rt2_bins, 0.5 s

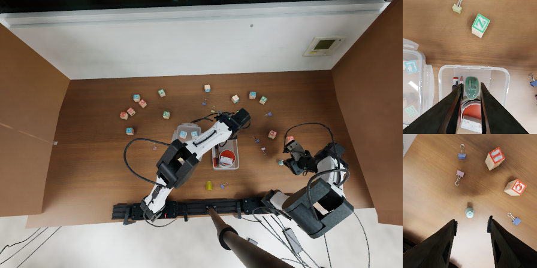R 189 -376 87, 33 20 -92, 51 -86 0, 48. L 333 -86 86, 29 0 -96, 3 -100 1, 25. Camera 15 41 918, 36 -2 -93, -5 -100 0

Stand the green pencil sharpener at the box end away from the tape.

0 128 128 129 128 128 128 125 132 131 107 128 128 128 216
